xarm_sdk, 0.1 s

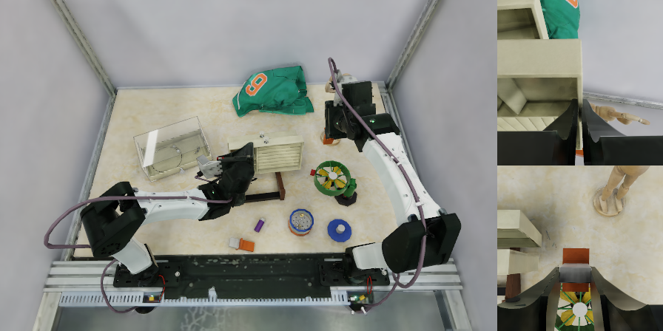R 365 -247 238, 71 8 -70, 11 -99 0, 28. L 334 1 195, 98 0 -18, 18 1 98, 4. Camera -165 -23 952, 50 2 -87, 0 -100 -3
right.set_servo_cartesian([364.5, -247.0, 238.0, -179.8, -45.8, 6.2])
right.set_gripper_position(278)
left.set_servo_cartesian([333.9, 0.6, 194.6, 100.4, 0.8, 90.4])
left.set_gripper_position(36)

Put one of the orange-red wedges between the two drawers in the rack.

right.set_servo_cartesian([385.4, -217.6, 248.8, -186.8, -45.1, 13.7])
right.set_gripper_position(0)
left.set_servo_cartesian([332.6, 2.0, 177.0, 100.8, 1.0, 90.4])
left.set_gripper_position(0)
